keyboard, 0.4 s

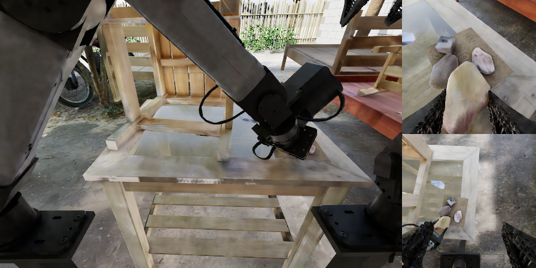R 353 -5 449, -1 89 45, 100 1 0, 94. L 220 259 373, 50 65 57, 74 2 -67, 55. Camera 304, -1 52 85, 100 1 0

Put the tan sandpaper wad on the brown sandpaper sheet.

L> a1 f2 x4
